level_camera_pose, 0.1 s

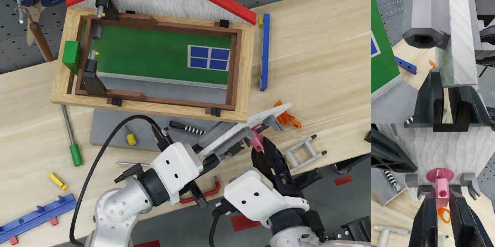R 106 679 152, -20 35 92, 69 -62 39, 12. L 55 680 157, 83 13 54, 54 5 -84, 7. Camera 791, 0 96 26, 100 0 0
R526670288480535592569438539012 L514670289583513554554505416007

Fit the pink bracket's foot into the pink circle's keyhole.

R526670290480535592568438539000 L514670289584513552552505415000
